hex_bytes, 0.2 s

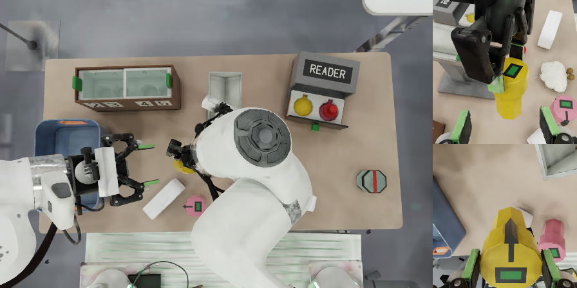R -71 601 7, -35 93 -6, 89 31 -34, 60. L -147 556 0, 75 64 14, 18 0 -98, 69. Camera 845, -1 100 8, 100 1 0

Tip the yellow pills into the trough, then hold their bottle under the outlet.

7FB76667792477E667C1C7FC80480380080080026D
